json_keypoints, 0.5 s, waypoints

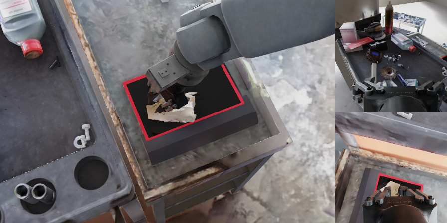R 405 -5 -68, 0 33 -94, 90 41 14, 23. L 291 455 174, 73 -33 -59, -38 -92 5, 102. Camera 79 25 865, 31 -6 -95, -18 -98 0
{"right": {"points": [404.8, -44.4, 45.7, 385.5, -13.4, -70.6, 423.9, 4.2, -64.4]}, "left": {"points": [203.5, 495.3, 245.5, 268.3, 399.2, 177.1, 314.6, 511.7, 171.3]}}

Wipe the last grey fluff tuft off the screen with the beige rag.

{"right": {"points": [410.1, -26.2, 24.1, 396.0, -8.7, -95.2, 425.9, 12.1, -90.0]}}
